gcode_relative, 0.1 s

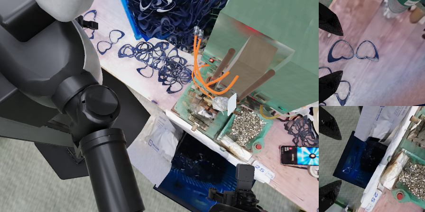R 163 -625 127, 13 11 -99, 69 -72 1, 92. L 164 236 45, 32 12 -94, 71 -69 15, 80. Camera 44 -390 1204, 12 14 -98, 77 -64 0

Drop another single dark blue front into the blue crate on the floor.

T1 G91 G1 X0.0 Y0.0 Z0.0 A0.0 B0.0 C0.0 S92.3
T2 G91 G1 X0.1 Y-0.3 Z-8.8 A0.0 B0.0 C0.0 S80.3
